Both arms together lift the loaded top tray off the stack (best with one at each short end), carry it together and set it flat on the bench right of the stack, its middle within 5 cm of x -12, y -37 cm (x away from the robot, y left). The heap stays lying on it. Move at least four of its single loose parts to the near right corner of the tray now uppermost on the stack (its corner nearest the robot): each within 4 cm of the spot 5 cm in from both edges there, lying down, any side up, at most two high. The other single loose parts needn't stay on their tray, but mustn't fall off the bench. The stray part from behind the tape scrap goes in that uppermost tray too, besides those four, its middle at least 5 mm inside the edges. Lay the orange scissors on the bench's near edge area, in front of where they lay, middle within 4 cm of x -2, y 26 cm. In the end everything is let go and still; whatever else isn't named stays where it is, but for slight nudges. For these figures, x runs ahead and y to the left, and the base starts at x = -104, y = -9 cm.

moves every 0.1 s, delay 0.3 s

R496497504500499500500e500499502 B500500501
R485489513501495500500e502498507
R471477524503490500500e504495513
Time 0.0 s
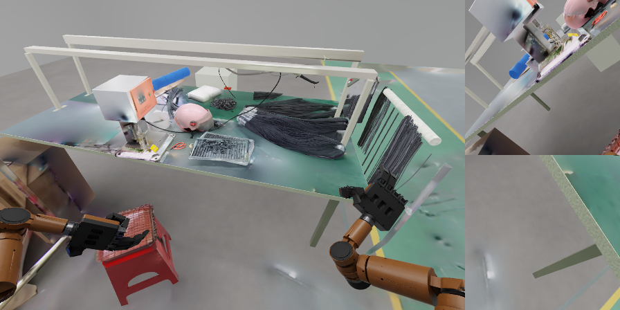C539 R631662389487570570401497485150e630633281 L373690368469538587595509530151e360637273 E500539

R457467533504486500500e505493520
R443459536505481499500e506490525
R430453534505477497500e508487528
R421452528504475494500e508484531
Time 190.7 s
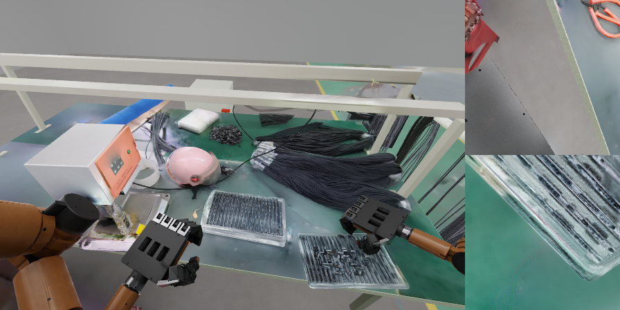C539 R621692354516598493500493400041e686584296 L468659325537592516484489598041e381621311 E500539

R500501492
R499500493
R499500496
hold
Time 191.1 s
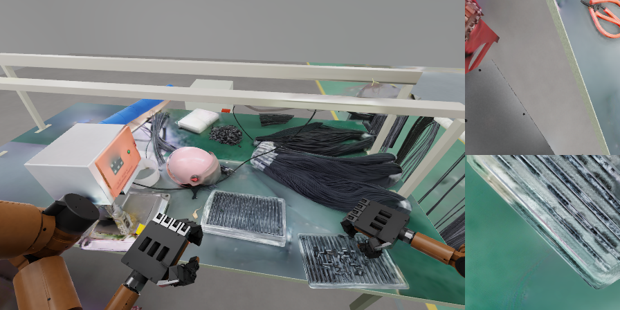C539 R621692351516598493500493400041e687584296 L468659325537592516484489598041e381621311 E500539

R500496501
R500491503
R499484505501508500500
R498479506502516500500
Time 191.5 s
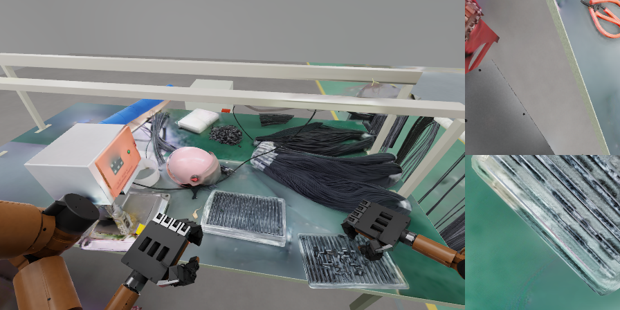C539 R621692349516598493500493400041e687584295 L468659325537592516484489598041e381621311 E500539

R497488501502517501500
R497497499503517501500
R496499498503517501500
R496499498503516501500
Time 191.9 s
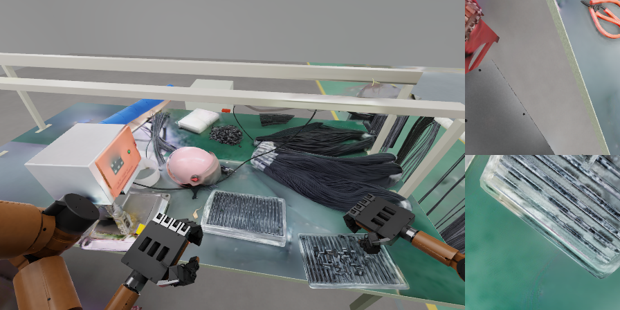C539 R621685352516599494484496401041e687584293 L468659325537592516484489598041e381621311 E500539

R496499499503516501500
R497498500503517501500
R496498500503517501500
R495498500504517501500
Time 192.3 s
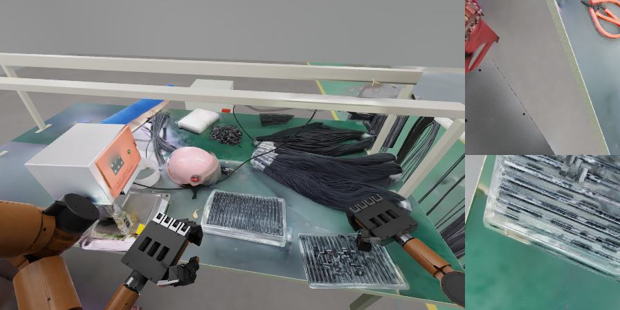C539 R620684352515599496459502409041e683596291 L468659325537592516484489598041e381621311 E500539

R496498500504517501500
R496498500503517501500
R495498501504516501500e470529492
R495498502504516501500e468527493
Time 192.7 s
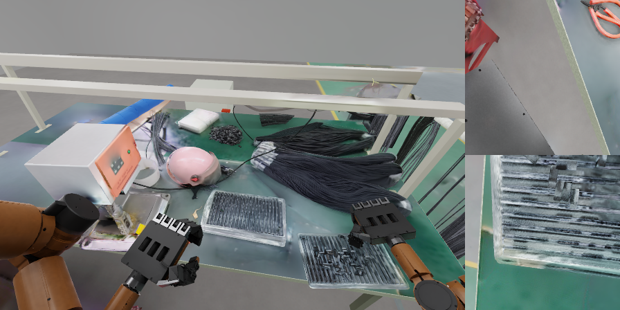C539 R620682353514599498436507424041e673611288 L468659325537592516484489598041e381621311 E500539

R497498501503517501500
R496497502504517500500
R496497502504517500500
R495497502504517501500
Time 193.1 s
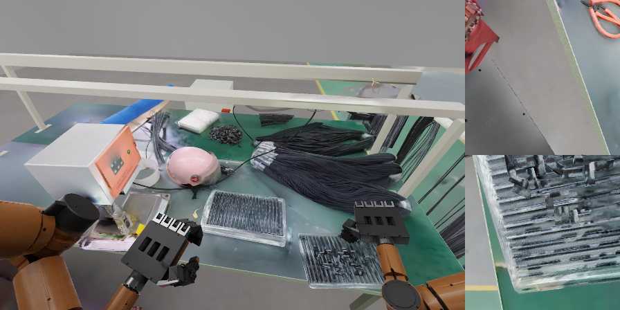C539 R620681353513599500418511444041e659623286 L468659325537592516484489598041e381621311 E500539

R496497502504517501500
R496497502504516500500
R497498502502509500500e478507495
R498499501e494504493
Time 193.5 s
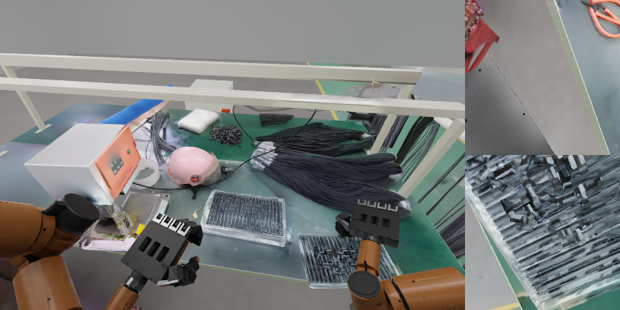C539 R619680354514599503406514469041e644630286 L468659325537592516484489598041e381621311 E500539

hold
hold
hold
R497504501500492500489
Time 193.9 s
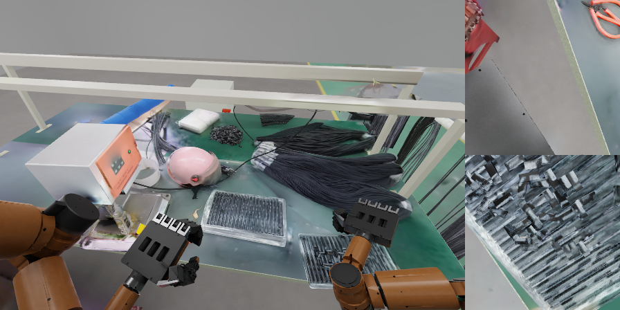C539 R618679355514599504403514480041e635632285 L468659325537592516484489598041e381621311 E500539

R495507501500485500489
R497508500499484499500
R496508501499484499500
R497508501500484499500e525493493
R497507501500485499500e524492494
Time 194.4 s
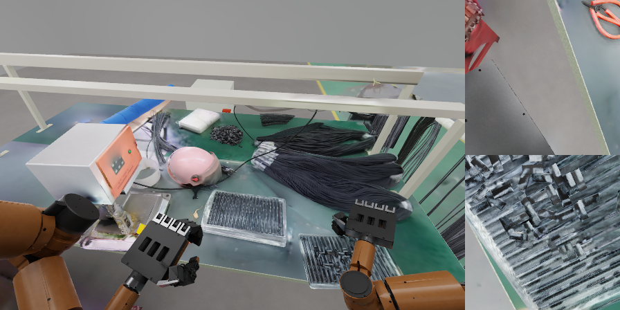C539 R616681355513599506407514466030e642631284 L468659325537592516484489598041e381621311 E500539

R500504500500492499500
R500504500500492499500
R496506501500489499500
R498505501500490499500
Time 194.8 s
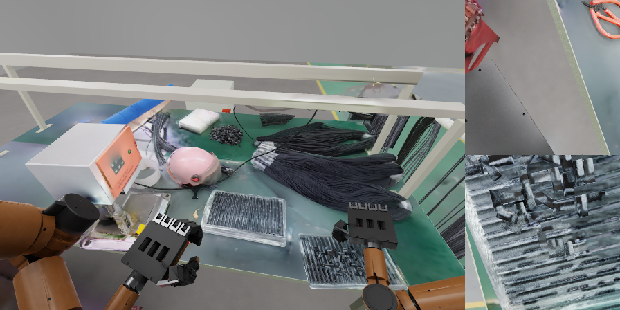C539 R614684356512599508417515446030e653628282 L468659325537592516484489598041e381621311 E500539

R499504500500491500500
R499504500500491499500
R498504501499492499500
R499503501500493500500
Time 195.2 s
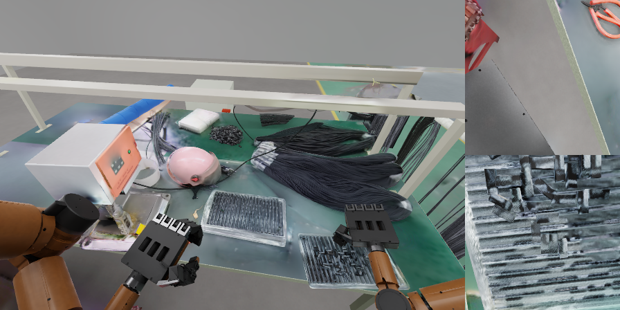C539 R613687356511599510426515434030e658624282 L468659325537592516484489598041e381621311 E500539

R499503501500493500500
R499503501500494499500
R499502501500495499500
R499502500500495499500
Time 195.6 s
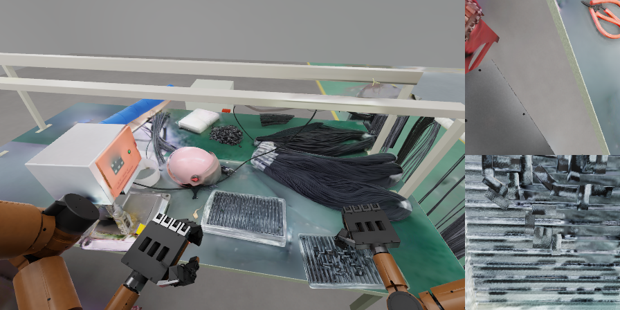C539 R612688356510599511435515425030e663621283 L468659325537592516484489598041e381621311 E500539

R499502500500495500500
R500502501500496500500
R500501501500497499500
R499501500500497500500
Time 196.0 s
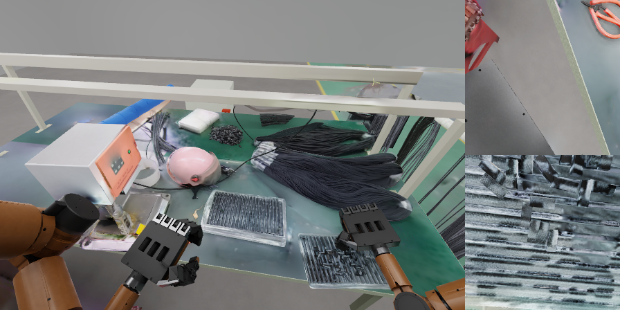C539 R611689356510599512442515420030e666619284 L468659325537592516484489598041e381621311 E500539

R499501501500497500500
R500502501500496499500
R499502501500496500500
R500502501500497500500
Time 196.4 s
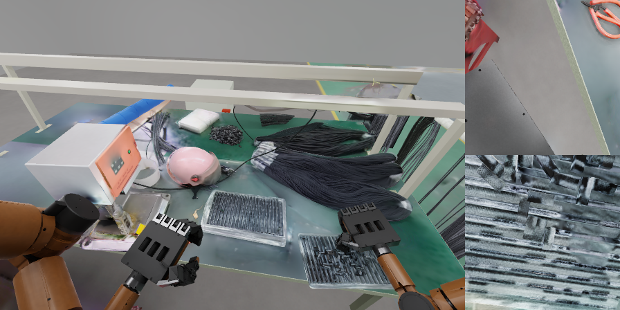C539 R610690357509599512446515417030e668617285 L468659325537592516484489598041e381621311 E500539

R499501500500496500500
R499501500500496499500
R500502501500496499500
R499502501500497500500
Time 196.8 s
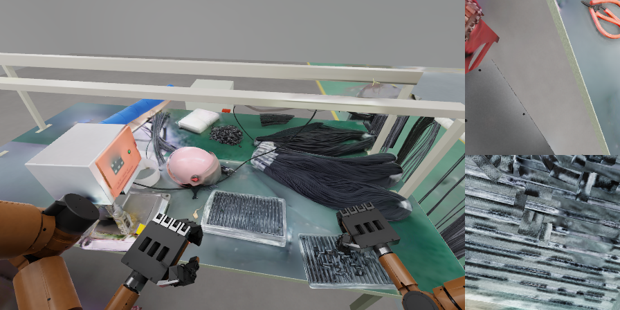C539 R610691357509599513451515414030e669616286 L468659325537592516484489598041e381621311 E500539

hold
hold
hold
hold
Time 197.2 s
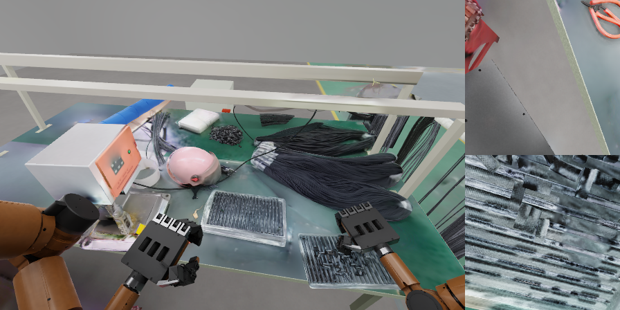C539 R609692357509599513455515412030e670614287 L468659325537592516484489598041e381621311 E500539

R500502500
R501505500
R500505500
R500504500
R499502497
R497500495
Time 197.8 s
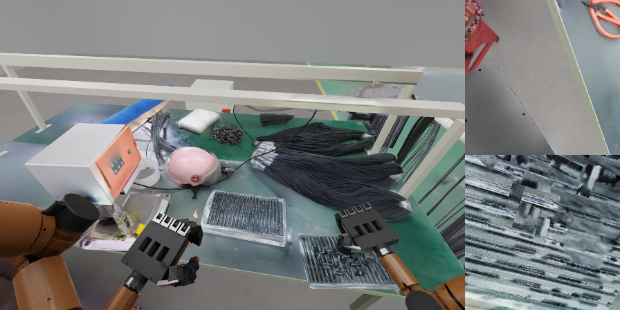C539 R610693357509599513456516412030e670615287 L468659325537592516484489598041e381621311 E500539

R497500494
R497501495
R498501496
R498500496
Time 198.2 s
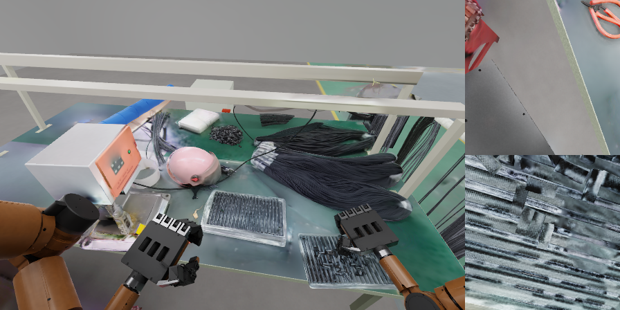C539 R609694356509599513456516412030e669615287 L468659325537592516484489598041e381621311 E500539

R499501497
hold
R500501501
R501501502
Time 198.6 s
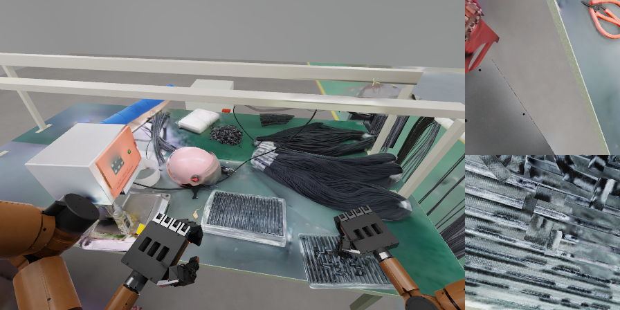C539 R608694354509599513456516412030e669616286 L468659325537592516484489598041e381621311 E500539

R501500503
R501500503
R501500502
R501500502
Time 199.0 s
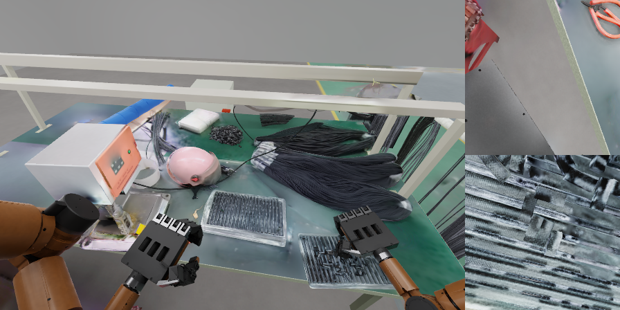C539 R608694354509599513456515412030e669616286 L468659325537592516484489598041e381621311 E500539

R502500502
R502500502
R501500502
R501500502
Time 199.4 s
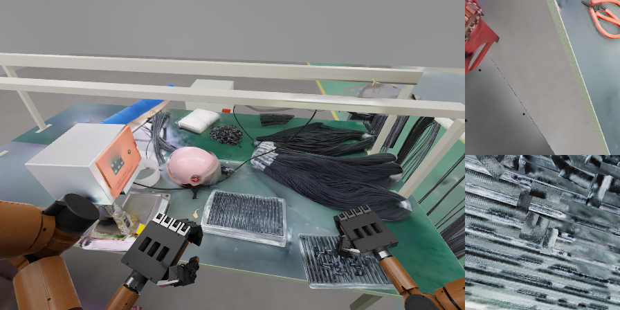C539 R609694355508599513456515412030e669616286 L468659325537592516484489598041e381621311 E500539

hold
R500501501
R500502501501500500495
R500502500500500500495
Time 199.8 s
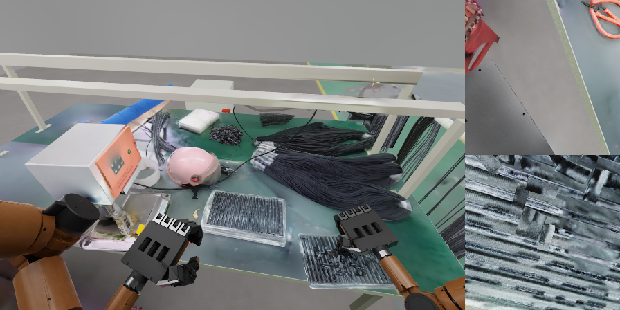C539 R609694356509599513456515412030e669616287 L468659325537592516484489598041e381621311 E500539

R500502500500500500495
R500502500500500500495
R500501500500500500495
R500500500500500500495
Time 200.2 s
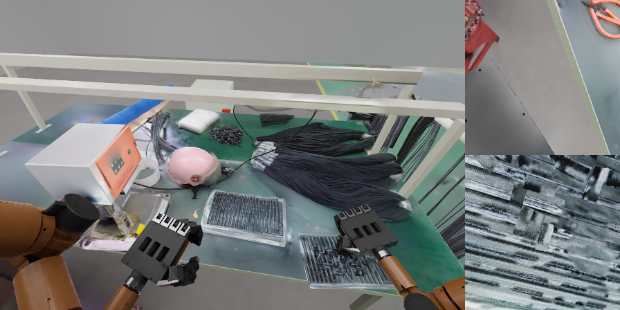C539 R609695356509599513456516412023e669616287 L468659325537592516484489598041e381621311 E500539

R500500500500500500495
hold
hold
hold
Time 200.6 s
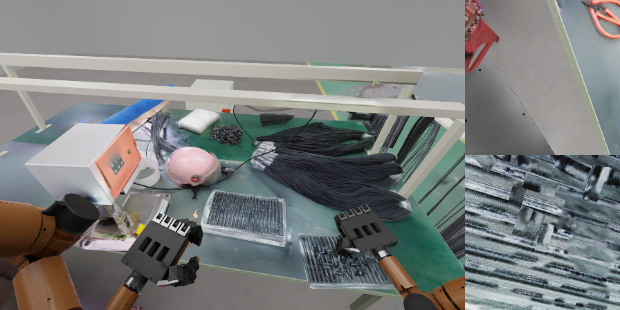C539 R609695356509599514456516412014e668616287 L468659325537592516484489598041e381621311 E500539

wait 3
R500499500
R496499499500492500500
R491500498500484500500
R493499499500483499500
R493499499500483499500
